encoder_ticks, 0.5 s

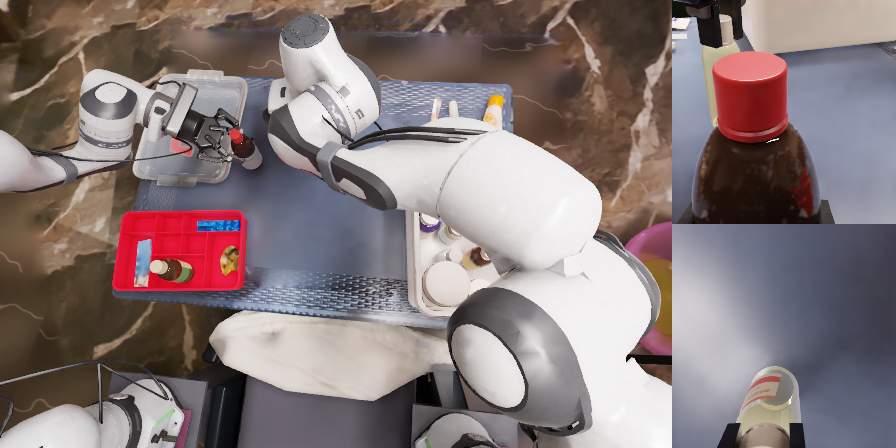R joints 4 47 34 -81 -28 119 -93, 634 -3 116, 0 0 -100, 70 71 0, 26. L joints 38 63 -41 -86 -27 110 125, 629 197 81, -21 -90 -39, -97 22 0, 54. Camera 264 -94 862, 24 6 -97, 9 -100 -4
2090,2580,2439,1124,1727,3407,986,26,2479,2768,1581,1075,1743,3300,3469,54

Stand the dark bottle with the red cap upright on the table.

2090,2580,2437,1114,1724,3416,991,0,2476,2771,1587,1076,1743,3301,3473,15
